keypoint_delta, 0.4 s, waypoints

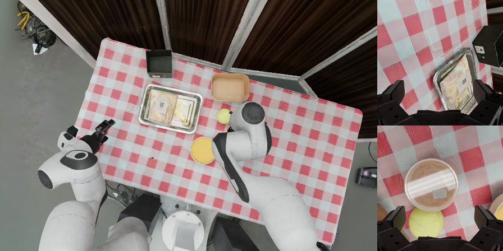R 188 1198 125, -2 100 -1, -57 -2 -82, 85. L -304 1154 105, 37 77 53, 45 -64 62, 85. Camera 1309, 0 99 11, 100 0 0

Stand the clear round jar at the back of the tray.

R501500507503499501501501503 L498500496505493502503502499
